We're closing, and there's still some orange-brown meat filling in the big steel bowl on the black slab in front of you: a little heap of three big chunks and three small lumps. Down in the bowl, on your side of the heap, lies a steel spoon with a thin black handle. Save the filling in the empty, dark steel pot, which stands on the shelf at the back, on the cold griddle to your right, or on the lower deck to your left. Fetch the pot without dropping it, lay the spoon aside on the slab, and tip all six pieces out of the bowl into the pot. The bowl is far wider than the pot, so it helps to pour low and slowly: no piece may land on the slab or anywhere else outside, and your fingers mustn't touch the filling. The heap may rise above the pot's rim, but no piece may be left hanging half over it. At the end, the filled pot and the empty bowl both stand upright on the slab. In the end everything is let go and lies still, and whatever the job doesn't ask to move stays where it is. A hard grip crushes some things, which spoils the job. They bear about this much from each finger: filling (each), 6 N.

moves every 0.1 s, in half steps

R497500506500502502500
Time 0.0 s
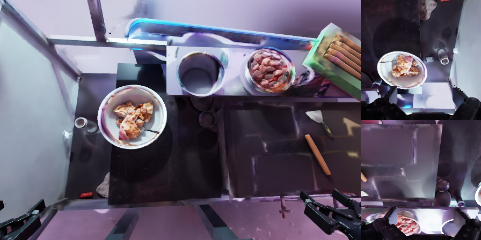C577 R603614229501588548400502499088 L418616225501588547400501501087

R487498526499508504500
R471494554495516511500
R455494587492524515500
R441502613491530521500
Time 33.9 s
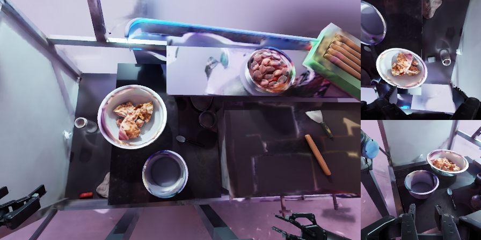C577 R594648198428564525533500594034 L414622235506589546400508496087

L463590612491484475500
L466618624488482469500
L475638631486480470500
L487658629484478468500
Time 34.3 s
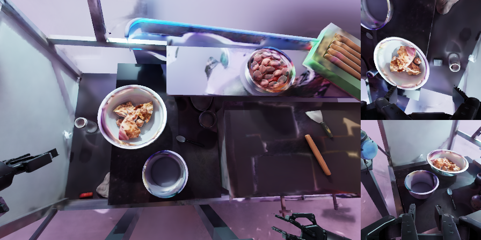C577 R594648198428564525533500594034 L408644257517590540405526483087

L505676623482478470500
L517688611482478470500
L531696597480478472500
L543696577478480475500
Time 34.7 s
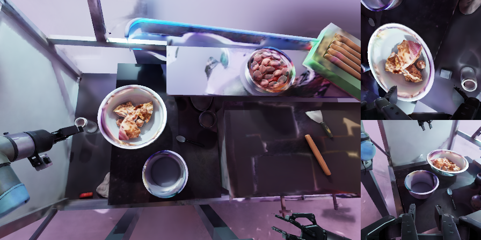C577 R594648198428564525533500594034 L411678277529590532414539466087

L551686560479482479500
L552666543481484480500
L548640530484486484500
L539606517488490489500
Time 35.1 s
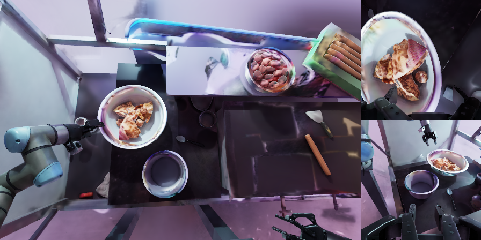C577 R594648198428564525533500594034 L420707285536590525423544453087

L525564509493494495500
L510528503
L504508499
hold
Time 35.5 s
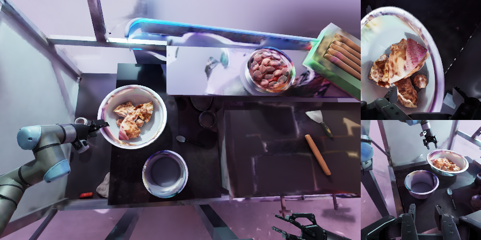C577 R594648198428564525533500594034 L422712285537590524425544451087

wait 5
L502508498500498500500
L504518497500496498500
L505526495500494498500
L505528495500492498500
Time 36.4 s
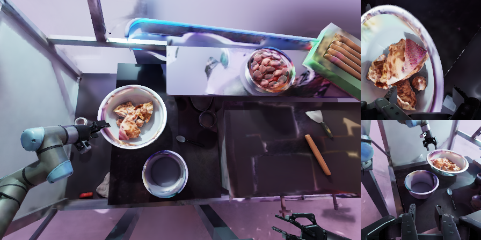C577 R594648198428564525533500594034 L423716285537589525426545449087

L503530495500494500500
L504530497498496500500
L502530498
L502530498
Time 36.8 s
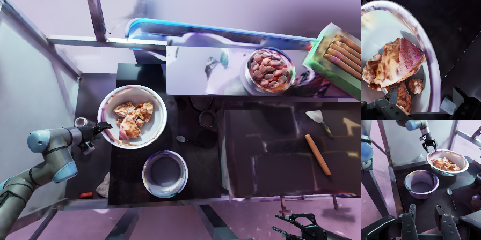C577 R594648198428564525533500594034 L424721284537590525428544447087

L500532500
L500532500
L502530502502498500460
L505528503502498498460
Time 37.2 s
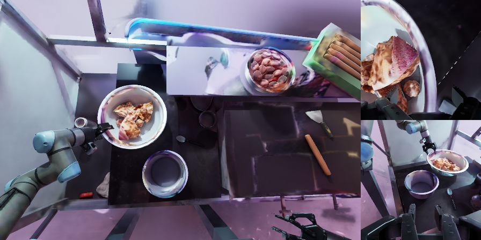C577 R594648198428564525533500594034 L424727284537589526428545447077

L509526507503500495460
L511526509503500494476
L510524511505500495491
L509524509503500495500
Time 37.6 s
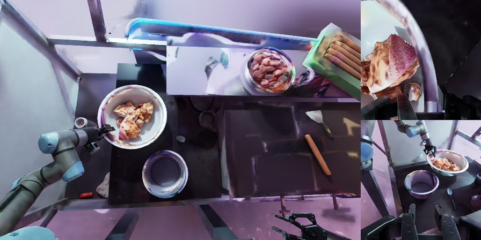C577 R594648198428564525533500594034 L426731286540587528430548448045

L507514505
L507512505503500495500
L507512509
L505512505
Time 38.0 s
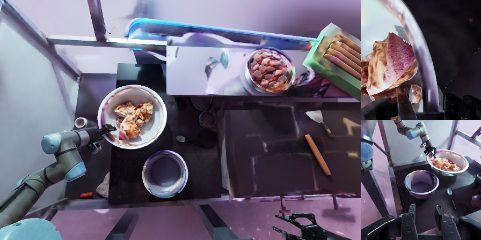C577 R594648198428564525533500594034 L427734287542586530431551449045

L502506502500500498460
L500500500500500498460
L500500500500500500460
L500502500500500500474
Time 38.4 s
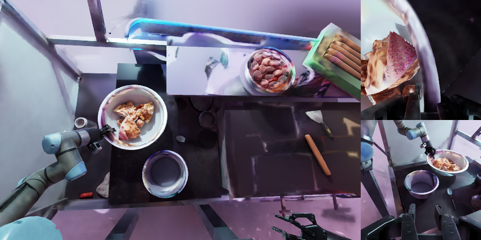C577 R594648198428564525533500594034 L427734287542586530431551449017

L500500500500500500483
L500500500500500500483
L500500500500500500483
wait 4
L500488500
L500476500
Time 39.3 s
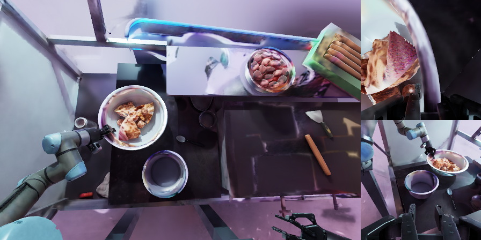C577 R594648198428564525533500594034 L427734287542586529431551449017

L500466502
L501462504
L501462504
L499460504
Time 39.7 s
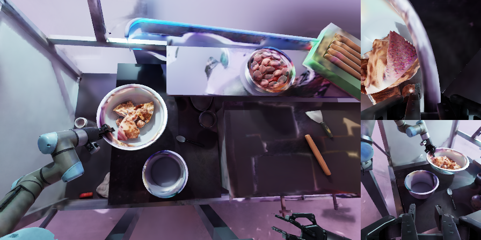C577 R594648198428564525533500594034 L427728286542586529431551449017

L499472504
L499484504
L499494504
L499494504
L499494504
L501494504
L501494504
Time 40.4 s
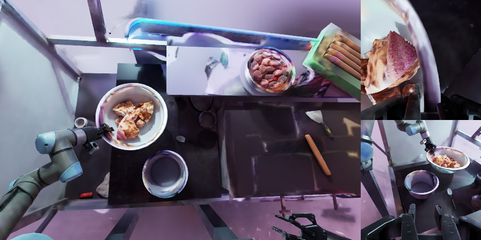C577 R594648198428564525533500594034 L427726286542586529431551449017

L501496504
hold
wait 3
L499494496
L496474486497502506490
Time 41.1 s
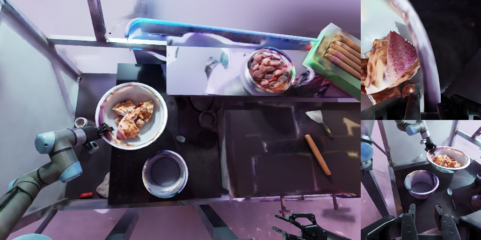C577 R594648198428564525533500594034 L427725287542586530431551449017

L492448471496504513490
L487422451493506519490
L486402429491506521490
L488384409487508526490
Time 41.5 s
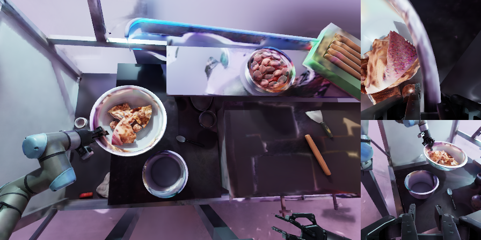C577 R594648198428564525533500594034 L425710277532591524424540450017

L489376387486508530490
L492370366485510534490
L493372348483510535490
L495378333483512535490
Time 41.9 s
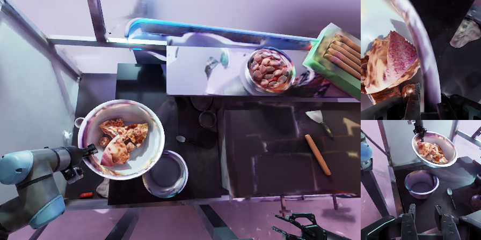C577 R594648198428564525533500594034 L424686253514598513414518452017

L496390323483512535490
L500404320483512535490
L500418324482512533490
L500434337484510528490
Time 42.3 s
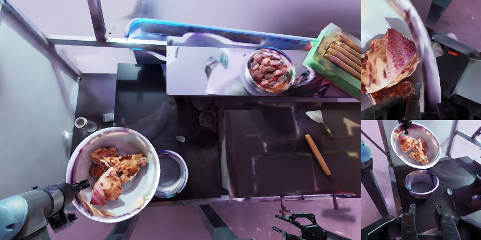C577 R594648198428564525533500594034 L424669221493600502410495458017

L500448353485510524490
L499462377487508520490
L499476407490506515490
L498488444493504511490
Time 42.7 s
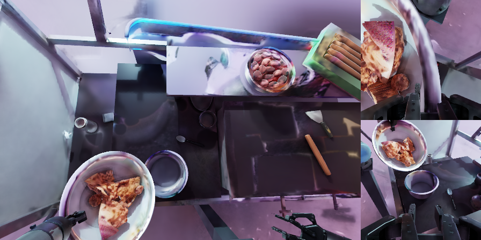C577 R594648198428564525533500594034 L424662200481598496409481463017

L500496474
L499500492
L497502496
L498504498
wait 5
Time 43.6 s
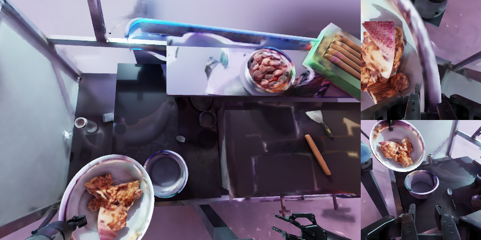C577 R594648198428564525533500594034 L424662198480598495409479464017

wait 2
L502496502
L503494506500498502490
L508488511499498506490
L508482517497498508490
L513480520495500511490
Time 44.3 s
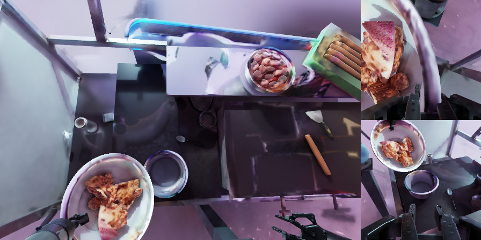C577 R594648198428564525533500594034 L425660200476597493410475463017

L513482520495500511490
L515484520497500510490
L515482520497500510490
L515484522497500510490
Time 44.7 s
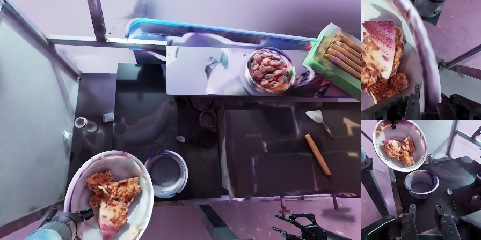C577 R594648198428564525533500594034 L428657204470595491412469464017

L515484522497500510490
L515486522497500510490
L517486520497500510490
L517488520495500511490
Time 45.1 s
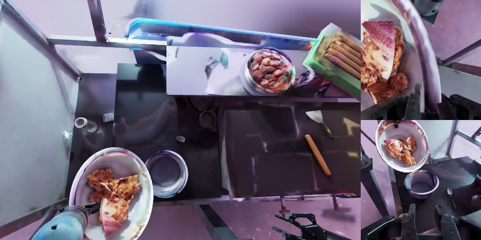C577 R594648198428564525533500594034 L431655207464592489414462465017

L515486520497500510490
L517486522497500510490
L517486520497500510490
L521488517495500511490
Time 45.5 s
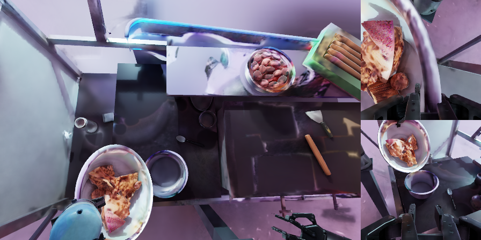C577 R594648198428564525533500594034 L434653211458590487417456466017

L520488513495500511490
L524488513497500510490
L524488511497500510490
L524490511497500510490
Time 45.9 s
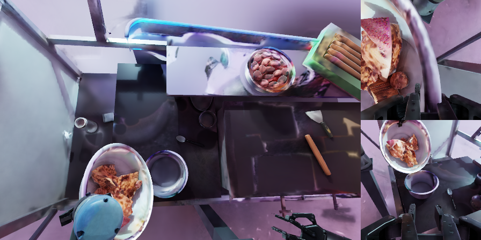C577 R594648198428564525533500594034 L438652213452586485420450467017

L523490509498500512490
L526490511498500512490
L526490511497502510490
L517494508497500506490
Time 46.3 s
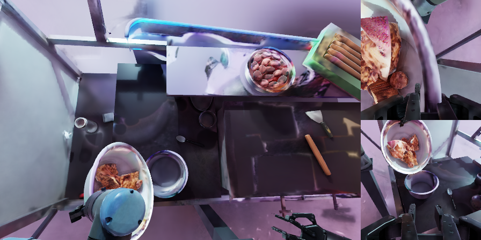C577 R594648198428564525533500594034 L442650214446582483424444468017

L515494506497500506490
L515494506497500508490
L517494508499502508490
L515494506499500506490
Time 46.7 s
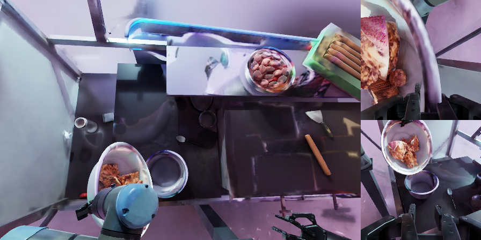C577 R594648198428564525533500594034 L445650215442580482426440469017

L515494506499500506490
L515494506499500506490
L511496505
L509496505499500504490
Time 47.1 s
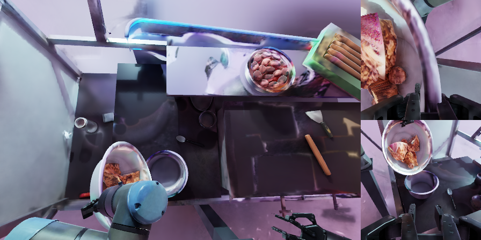C577 R594648198428564525533500594034 L448649216440578481428437470017

L511496505
L511496507499500504490
L511496505499500504490
L509496505
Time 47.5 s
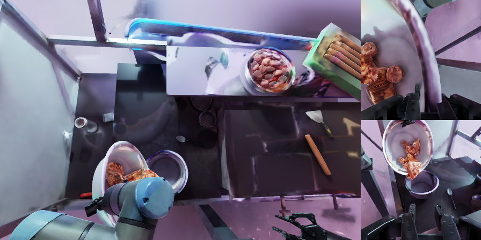C577 R594648198428564525533500594034 L449649217438576480430435470017

L506496503
L506496503501500504490
L506498503
L506498503
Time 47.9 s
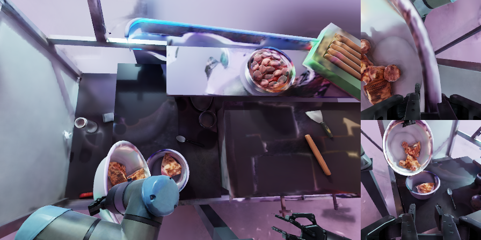C577 R594648198428564525533500594034 L451649217437575480431434470017

L505498503498500502490
L506496501
L505496503
L505496503
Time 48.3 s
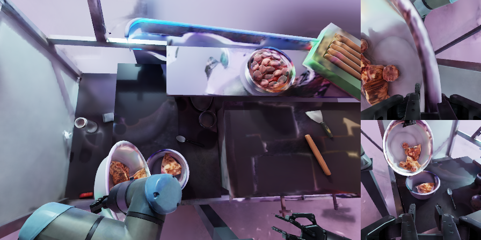C577 R594648198428564525533500594034 L451649218436574479432433471017

L505498503500500502490
L506498501
L504498501
L504498501500500502490
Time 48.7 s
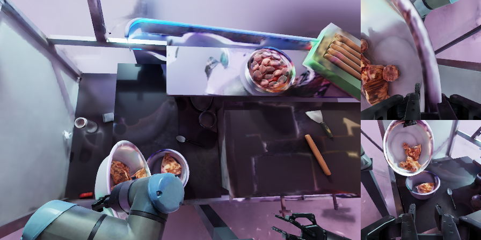C577 R594648198428564525533500594034 L452649218435573479433432471017

L505498503
L505498503499500504490
L505496503
hold
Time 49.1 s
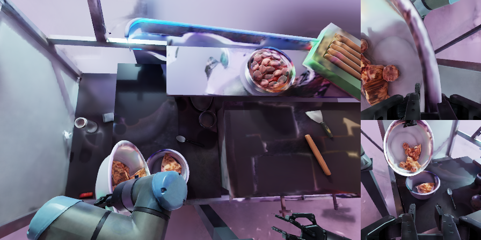C577 R594648198428564525533500594034 L453649218434572479434431471017

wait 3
L502498502
L506498501
L514496500498502502490
L520494499499502504490
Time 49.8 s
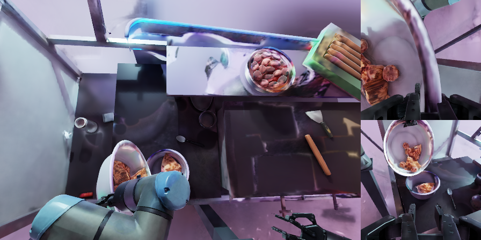C577 R594648198428564525533500594034 L455648218433571479434430472017

L526492498499502506490
L526492500499500506490
L526494498497500506490
L524494499497500508490
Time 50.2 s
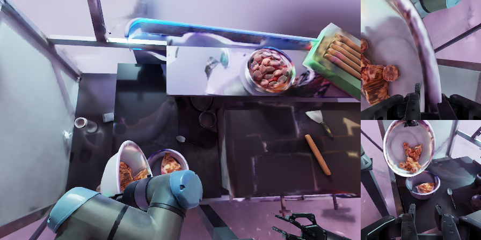C577 R594648198428564525533500594034 L459647218430568478437427473017

L524494499497500508490
L522492501497500508490
L523492503497500506490
L521494503497500508490
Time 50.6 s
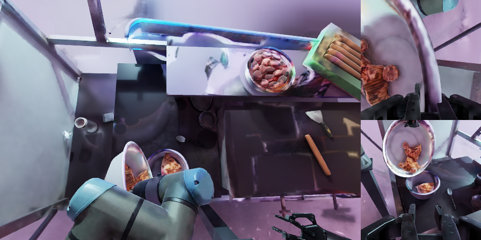C577 R594648198428564525533500594034 L464645218427564477441424475017

L521494507497500508490
L521494507497500508490
L523494507497500506490
L521496507497500508490
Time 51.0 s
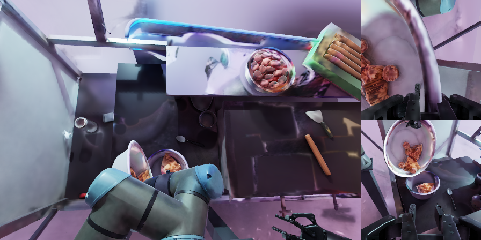C577 R594648198428564525533500594034 L468644219424560476445420476017

L513498504
L513498504
L513496504499500504490
L515496504
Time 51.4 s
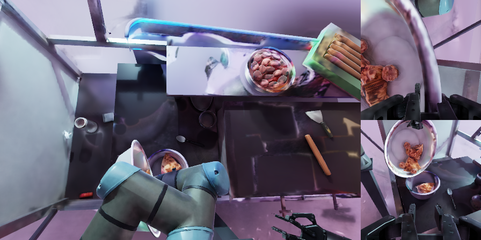C577 R594648198428564525533500594034 L470644220422557475447418477017

L513498504499500506490
L513498504499500504490
L515498504497500506490
L510498503
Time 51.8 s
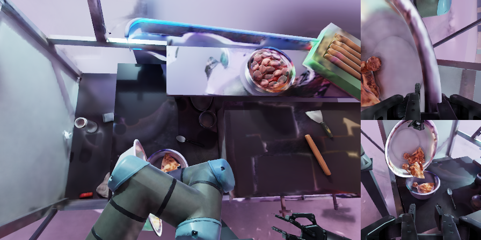C577 R594648198428564525533500594034 L473643221420554475450416478017

L508500503
L508500503500500502490
L508500503
L508498501499500504490
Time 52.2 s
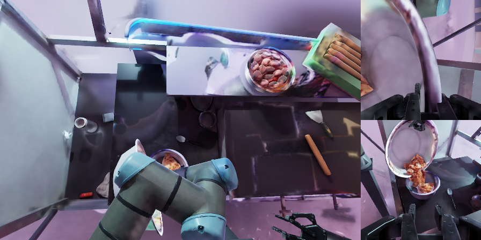C577 R594648198428564525533500594034 L474643222419553475451416478017

L506498503
L506500501
L506500501
L506500501498500502490
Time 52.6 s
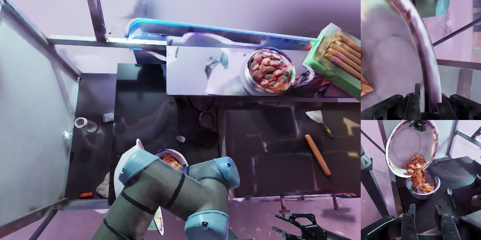C577 R594648198428564525533500594034 L475643222419552474452415478017

L506500501
L504500501
L504500501500500502490
L506500501
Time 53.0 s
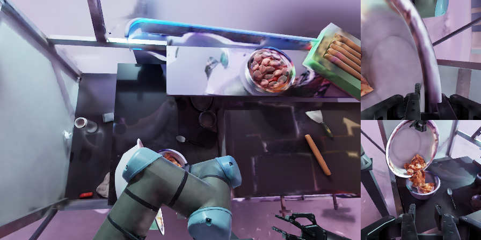C577 R594648198428564525533500594034 L476643223418551474454414479017

L506500501
L504500501498500502490
hold
L504500499
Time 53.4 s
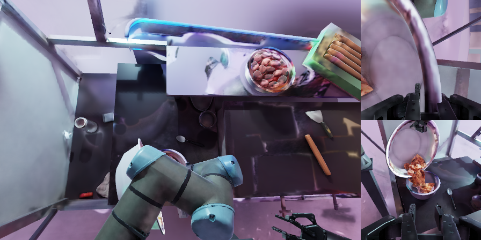C577 R594648198428564525533500594034 L477643223417550474455413479017

L504498501
L506498501500500502490
hold
hold
